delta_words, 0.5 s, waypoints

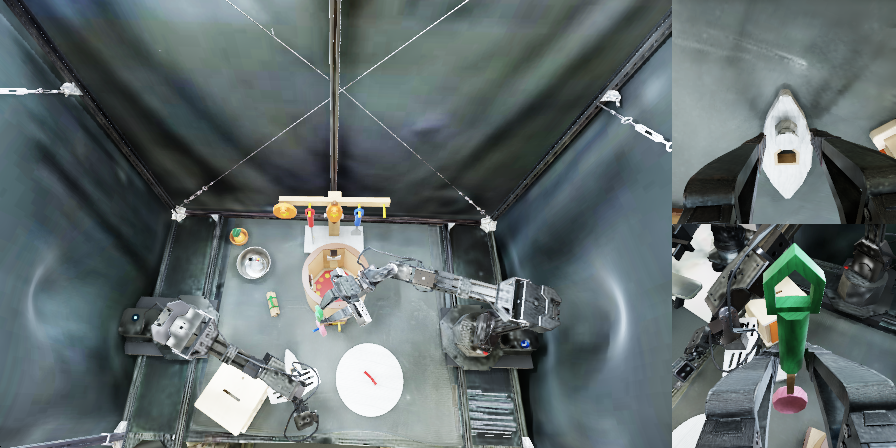R -26 917 192, -80 40 -44, -48 1 88, 18. L -108 1224 57, -2 100 8, -92 1 -38, 34. Camera 1252, 1 90 44, 100 -1 0

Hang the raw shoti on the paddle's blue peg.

R away 1 tipaway 0 close 18 L right 1 near 2 tipaway 0 close 1
